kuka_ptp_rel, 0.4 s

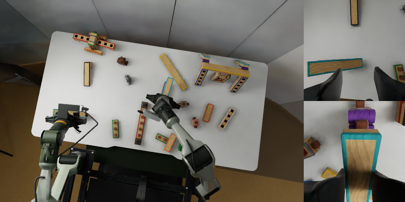R joints 41 119 -81 -20 46 -117, 359 -55 103, 28 -3 -96, 15 99 1, 31. L joints 6 52 -38 1 54 0, 212 333 226, 43 9 -90, 12 -99 -4, 46. Camera 210 -23 1295, 11 2 -99, 18 -98 0

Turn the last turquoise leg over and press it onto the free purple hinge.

R: PTP_REL {A1 0.06, A2 0.00, A3 0.27, A4 -0.18, A5 -0.29, A6 -0.39}
R: GRIP(0.0)
L: PTP_REL {A1 1.38, A2 0.10, A3 -0.13, A4 -0.40, A5 0.05, A6 0.62}
L: GRIP(45.9)
